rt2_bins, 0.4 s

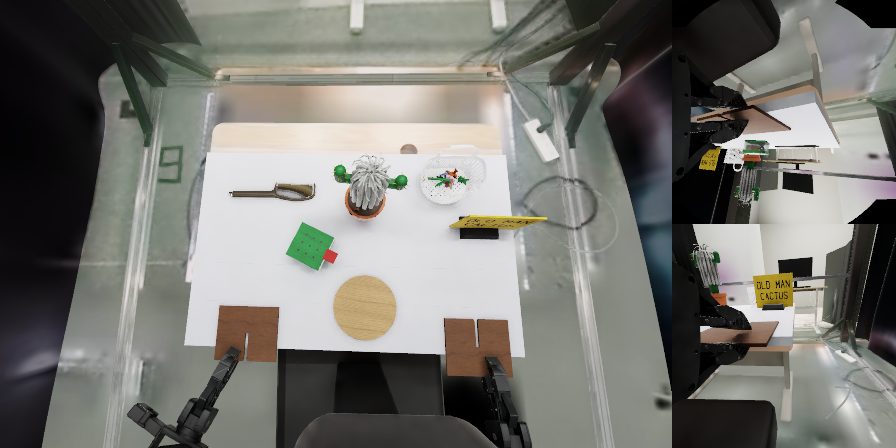R -27 -288 3, 92 1 -40, -40 0 -92, 22. L -26 303 2, 85 -35 -39, 36 -15 92, 19. Camera 152 43 729, 19 4 -98, 3 -100 -3

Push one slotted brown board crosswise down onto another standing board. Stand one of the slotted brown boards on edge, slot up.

0 130 128 136 128 128 128 255 128 128 128 128 128 129 255
